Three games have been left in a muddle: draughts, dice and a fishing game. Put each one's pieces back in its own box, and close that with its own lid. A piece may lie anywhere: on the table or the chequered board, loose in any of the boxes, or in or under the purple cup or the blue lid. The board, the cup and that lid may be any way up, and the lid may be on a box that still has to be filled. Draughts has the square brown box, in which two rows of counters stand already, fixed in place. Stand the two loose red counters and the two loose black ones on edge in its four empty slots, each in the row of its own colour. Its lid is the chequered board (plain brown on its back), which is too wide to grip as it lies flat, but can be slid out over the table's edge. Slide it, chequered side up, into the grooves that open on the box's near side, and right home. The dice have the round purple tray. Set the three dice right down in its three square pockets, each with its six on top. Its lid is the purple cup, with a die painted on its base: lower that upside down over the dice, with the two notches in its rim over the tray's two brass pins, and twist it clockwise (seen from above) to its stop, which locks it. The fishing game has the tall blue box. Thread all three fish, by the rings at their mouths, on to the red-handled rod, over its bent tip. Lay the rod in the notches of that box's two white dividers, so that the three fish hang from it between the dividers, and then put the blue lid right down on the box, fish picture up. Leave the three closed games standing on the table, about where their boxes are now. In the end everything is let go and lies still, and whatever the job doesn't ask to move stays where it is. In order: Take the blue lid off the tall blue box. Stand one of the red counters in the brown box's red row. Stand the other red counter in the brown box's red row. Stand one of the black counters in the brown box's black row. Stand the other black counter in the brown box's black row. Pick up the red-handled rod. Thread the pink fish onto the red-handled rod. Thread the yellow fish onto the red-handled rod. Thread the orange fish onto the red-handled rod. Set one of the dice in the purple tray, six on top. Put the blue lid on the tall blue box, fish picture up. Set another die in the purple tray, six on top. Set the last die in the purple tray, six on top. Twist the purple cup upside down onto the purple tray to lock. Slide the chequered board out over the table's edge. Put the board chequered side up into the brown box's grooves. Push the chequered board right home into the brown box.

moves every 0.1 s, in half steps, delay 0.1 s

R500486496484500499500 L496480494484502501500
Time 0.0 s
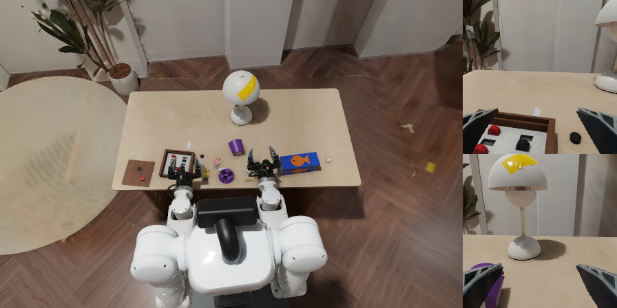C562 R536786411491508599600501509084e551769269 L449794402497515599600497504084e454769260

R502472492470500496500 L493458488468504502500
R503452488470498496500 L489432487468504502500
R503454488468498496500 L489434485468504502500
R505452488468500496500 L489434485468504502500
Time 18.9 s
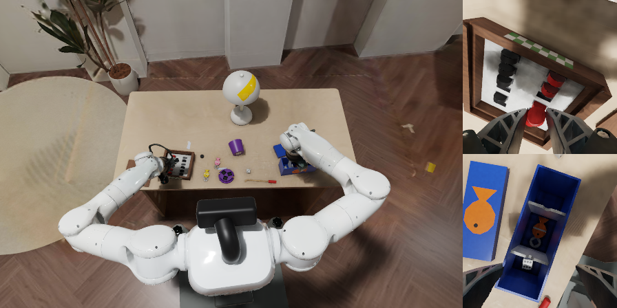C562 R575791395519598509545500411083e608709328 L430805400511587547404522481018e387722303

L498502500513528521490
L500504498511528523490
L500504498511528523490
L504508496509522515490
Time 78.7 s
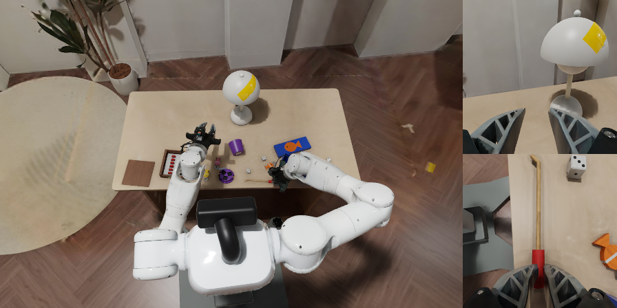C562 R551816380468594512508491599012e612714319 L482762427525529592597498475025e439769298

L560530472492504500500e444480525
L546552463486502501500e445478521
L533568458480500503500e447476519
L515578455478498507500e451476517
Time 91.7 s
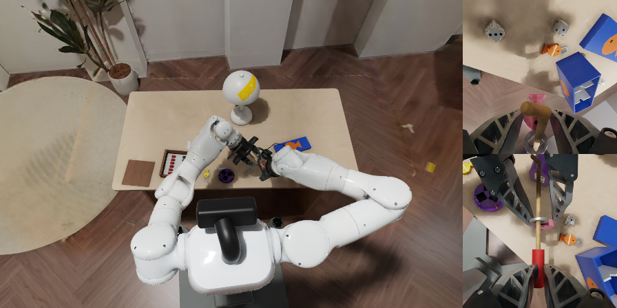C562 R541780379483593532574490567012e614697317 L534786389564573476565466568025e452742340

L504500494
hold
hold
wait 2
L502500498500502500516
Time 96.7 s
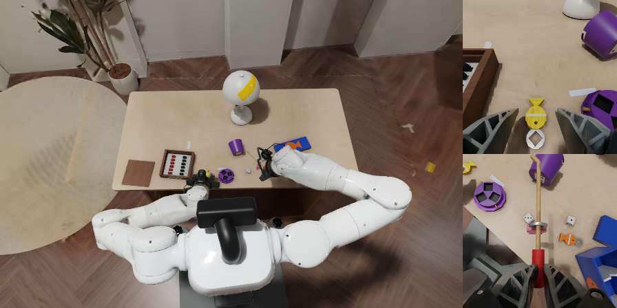C562 R541780379483593532574490567012e614697317 L472810389507563577599501490040e400742308

L500508496
hold
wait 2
L500510502
L500514506
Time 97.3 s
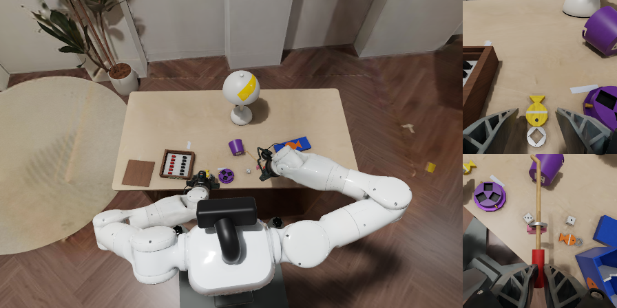C562 R541780379483593532574490567012e614697317 L472811389507563578599501490040e401743308

L500516506
L500514504
L502514504
L502514506
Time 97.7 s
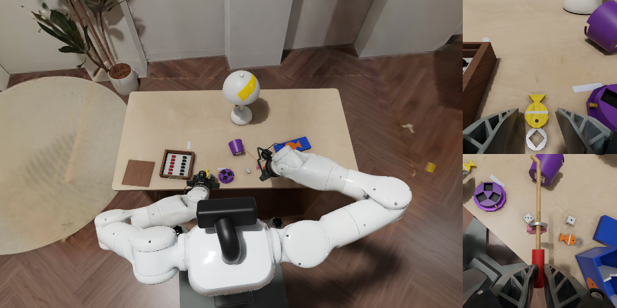C562 R541780379483593532574490567012e614697317 L472814390507563577599501490040e402744308

L502514506
L500508502
hold
hold
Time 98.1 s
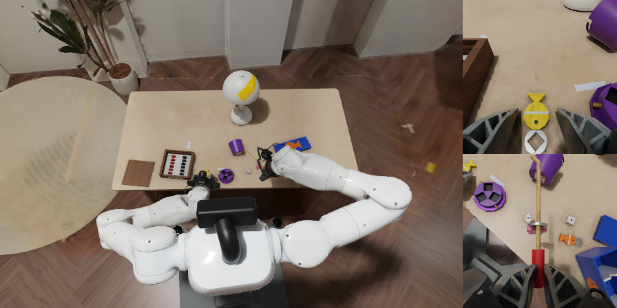C562 R541780379483593532574490567012e614697317 L472816391507563577599501490040e403744309

hold
L500500500498500498475
L500500500498500498475
L498498502500500500486
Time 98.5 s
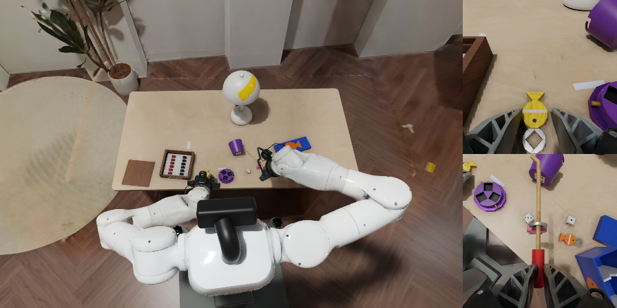C562 R541780379483593532574490567012e614697317 L472816390508563577599500490025e403744309

L498498502500500500491
L498498502500500500491
L498498502500500500491
hold
hold
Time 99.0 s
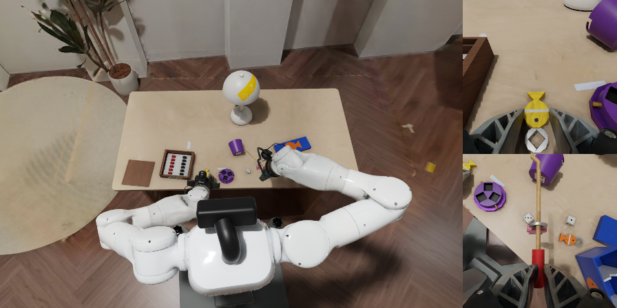C562 R541780379483593532574490567012e614697317 L472815390508564577599500490025e401743309

L502474500498498494490
L502450502495498490490
L507444512491496479490
L515454517488492469490
L519462521484490467490
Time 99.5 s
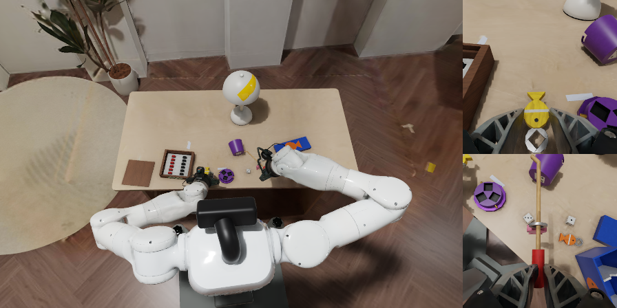C562 R541780379483593532574490567012e614697317 L474808391515568572599485494025e399741308

Re498486504 L521466523484490467490
Re496482506 L522466527484490467490
L520472527482488469490
L522472529482488471490
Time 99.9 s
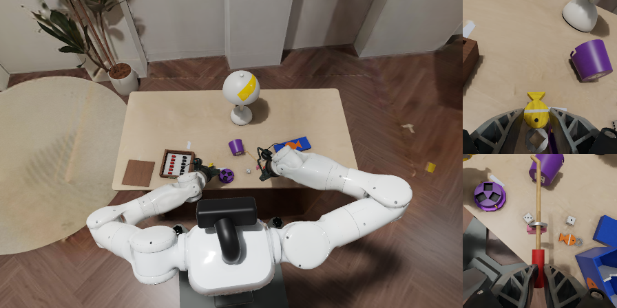C562 R541780380483593532574490567012e614695317 L479802394527573563592462505025e399739310

L526472528480488471490
L526474530478488471490
L526474530478486473490
L528476530478486473490
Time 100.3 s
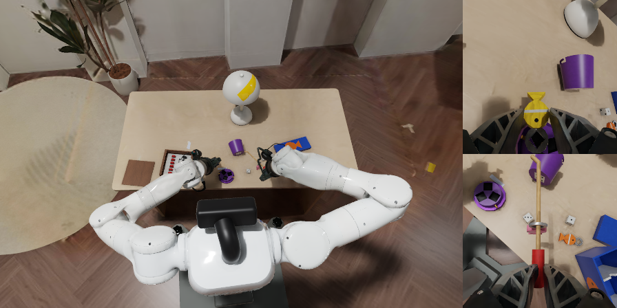C562 R541780379483593532574490567012e614695318 L485797399538576553581445521025e402740313

Re496482506 L528478528476486472490
Re496480506 L526480528475486476490
L528480528473486476490
L531480526473486476490
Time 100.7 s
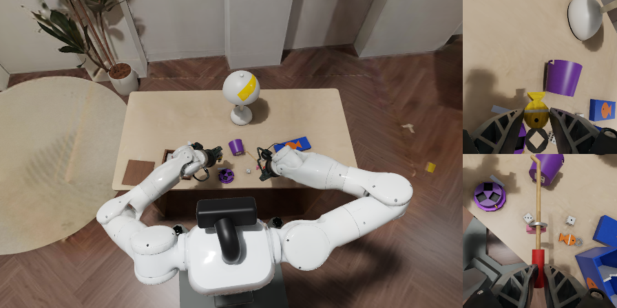C562 R540780380483593532574490567012e614693318 L492793403549577541565436542025e408742319

L528480528473486478490
L531480524471486478490
L531482524469486480490
Re494482506 L531484524469486482490
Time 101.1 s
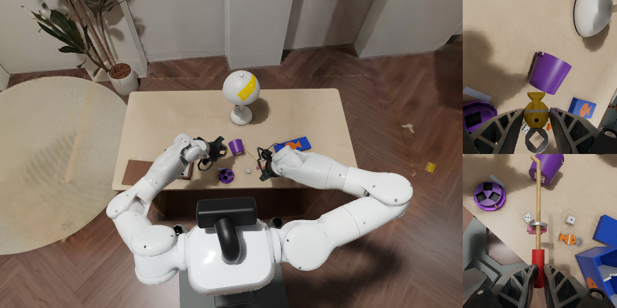C562 R541780379483593532574490567012e613692318 L498790407557577530552438559025e414743325

Re494480506 L533482524469486482490
L535482520467488482490
L535484516465488482490e562512528
L535486510465488484490e567514524
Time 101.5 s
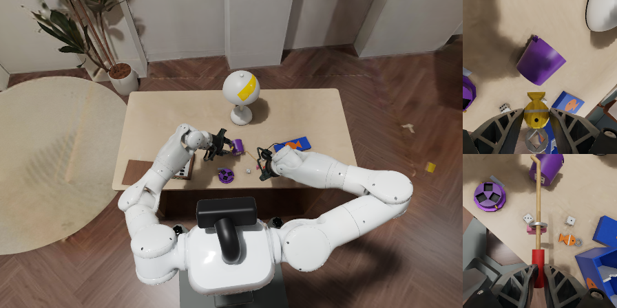C562 R540780380483593532574490567012e613690319 L505786410564575517539449576025e423743331

L540488502465486484490
L524496499478492493490
Re494482506 L516498493492498498490
Re494480506 L515500485494498498490e519518491
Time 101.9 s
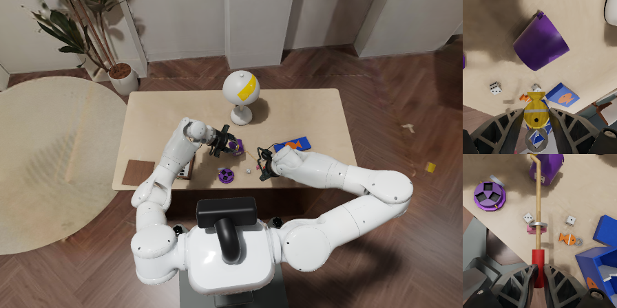C562 R540780379483593532574491567012e613690319 L510784410568572510531459586025e432745334

L519500481494500498490e521522489
L519500483
L515500487496498500490
L513502485
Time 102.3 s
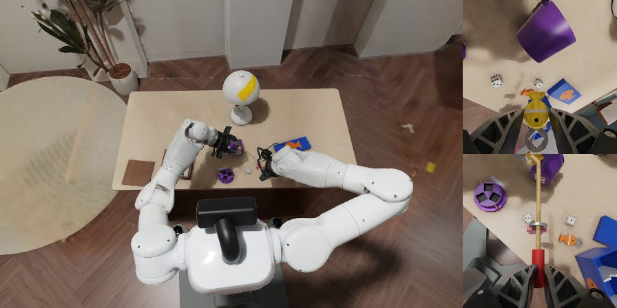C562 R541780379483593532574490567012e612688319 L513784407569572508530461587025e434747333

L515502485496500498490
Re494482506 L513504485
Re494480506 L511504489
L506502494e512508497
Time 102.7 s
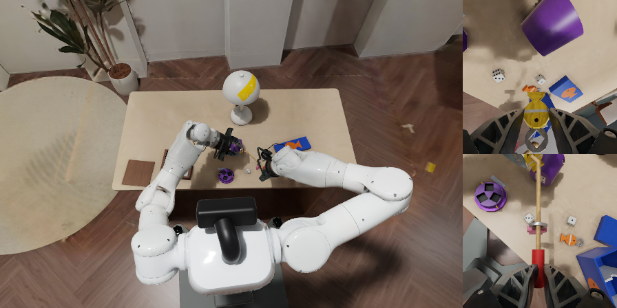C562 R541780379483593532574490567012e612686320 L515784405570571507530462588025e434748332

L504502496e512506499
L504500496
hold
hold
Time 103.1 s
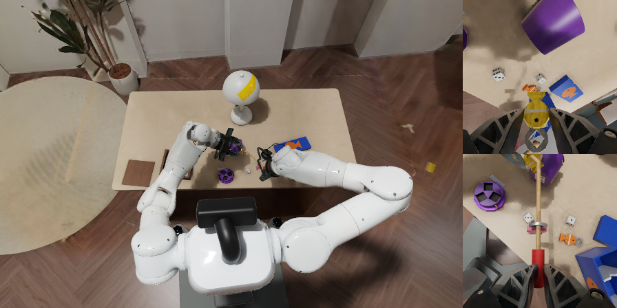C562 R541780379483593532574490567012e611686320 L515784405570571507529462588025e435749331

hold
hold
hold
hold
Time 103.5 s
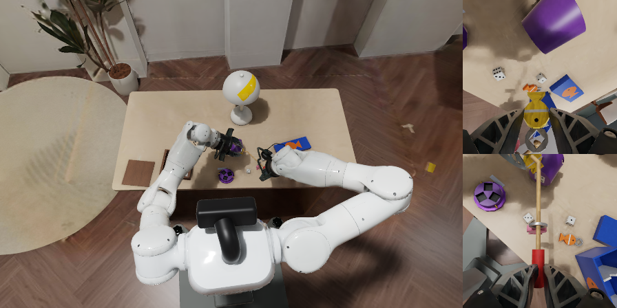C562 R541780379483593532574490567012e611686320 L515784405570571507530462588025e435749331

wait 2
L506500496498500498490
L514498495
L516498495
L516500495
L516500497500506500490
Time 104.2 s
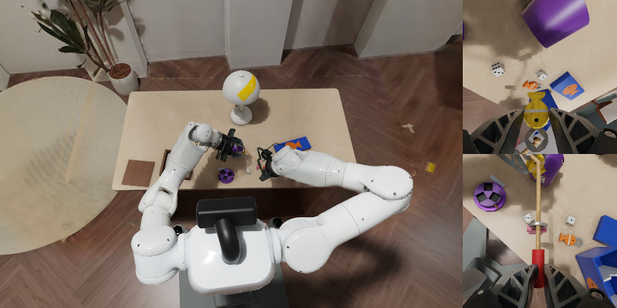C562 R541780379483593532574490567012e611685320 L518784404571571506530463588025e437748332

L518500497500512500490
L516500501500518500490
L514500499500522500490
L512498495500526502490
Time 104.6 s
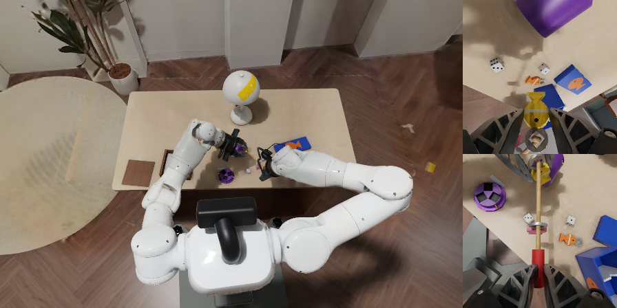C562 R541780379483593532574490567012e611685320 L521785403571570498540463584025e441746335

L515498491500528502490
L521498485500522500490
L523500477500518500490
L526502473500518502490
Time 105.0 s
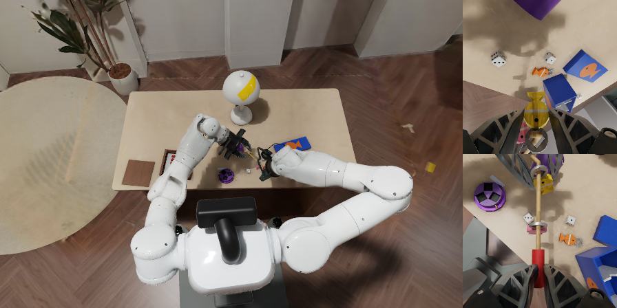C562 R541780379483593532574490567012e611685320 L526785398569571484555463575025e446742339

L523500477500516502490
L519498481500512500490
L513498485500510500490
L508500492500506500490
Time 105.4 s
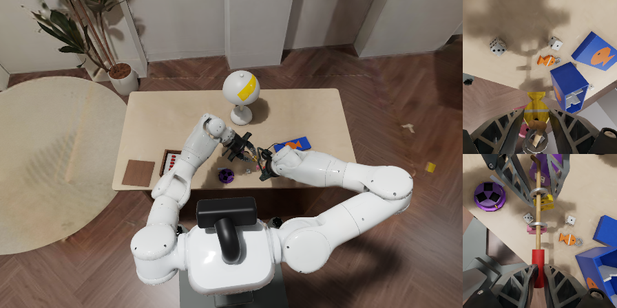C562 R541780379483593532574490567012e611685320 L529785394567571478561464571025e449741340

L508500494500504500490
L506502492500506500490
L509502490502508500490
L511502491502506500490
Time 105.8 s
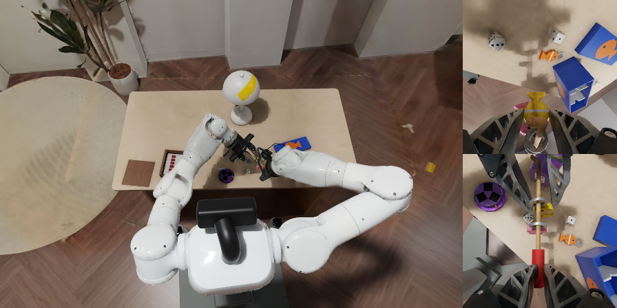C562 R541780379483593532574490567012e611685320 L531785393566571476564463568025e451741340

L511500491500506500490
L506500494
hold
hold
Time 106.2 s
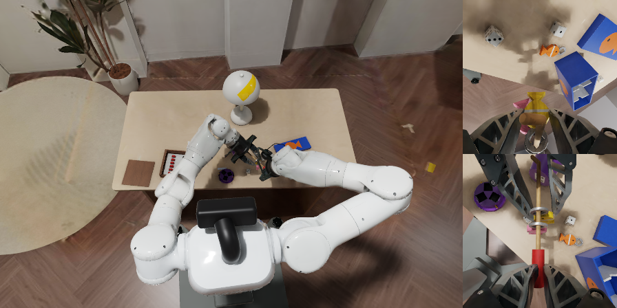C562 R541780379483593532574490567012e611685320 L532785392566571474565464567025e452741341

hold
L498498502500500500516
L498498500500500500516
L500500500500500502511
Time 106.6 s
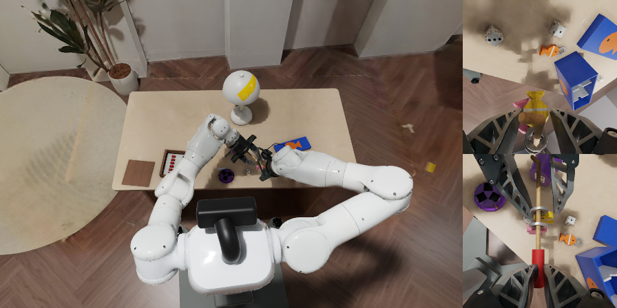C562 R541780379483593532574490567012e611685320 L532785392566571474565464567039e452740341

hold
hold
hold
hold
R524490497500488500490 L479500523
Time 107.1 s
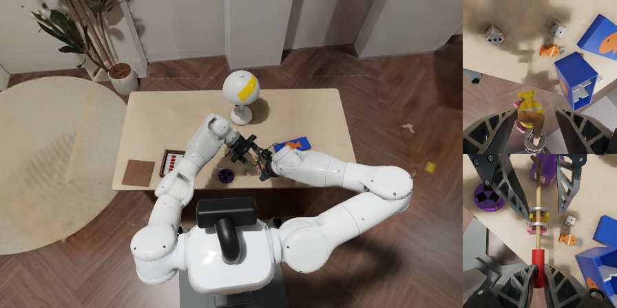C562 R541779379482593532572490569012e613687317 L531785392565571474566464566039e452739342

R551478493498476500490 L459500544
R546482499500486500490 L465498542
R540482502502488500490 L468496540
R544480497500480500490 L461496548
